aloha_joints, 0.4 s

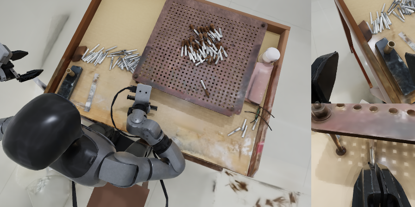R joints -31 -46 30 -47 95 39 -73, 273 -72 12, 79 22 -57, 25 -97 -2, 4. L joints 40 64 106 -36 -62 84 -57, 162 285 139, 77 -29 -57, -34 -94 1, 80. Camera 87 -193 749, 21 9 -97, 44 -90 1
[0.694, 1.114, 1.846, -0.633, -1.087, 1.474, -0.997, 1.00, -0.546, -0.799, 0.531, -0.828, 1.652, 0.676, -1.267, 0.05]

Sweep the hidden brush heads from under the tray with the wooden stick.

[0.694, 1.114, 1.846, -0.633, -1.087, 1.474, -0.997, 1.00, -0.556, -0.846, 0.497, -0.763, 1.646, 0.679, -1.200, 0.00]
